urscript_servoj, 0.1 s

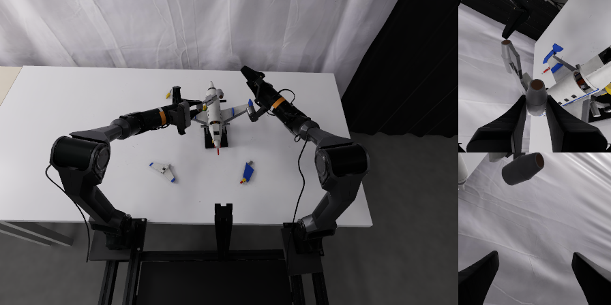R joints 4 99 -53 -39 -54 -87, 440 -94 303, 74 66 10, -36 27 89, 93. L joints -12 97 -48 67 -47 19, 389 74 211, 56 -77 -29, -50 -4 -86, 24. Camera -191 -29 918, 49 -1 -87, 2 -100 2
servoj([0.0674, 1.7252, -0.9258, -0.6739, -0.9476, -1.5101]) # right
rq_move(18) # right
servoj([-0.2164, 1.6872, -0.8447, 1.1771, -0.8228, 0.3334]) # left
rq_move(195) # left

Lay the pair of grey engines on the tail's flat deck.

rq_move(17) # right
servoj([-0.2684, 1.6350, -0.7832, 1.1402, -0.7359, 0.5733]) # left
rq_move(255) # left
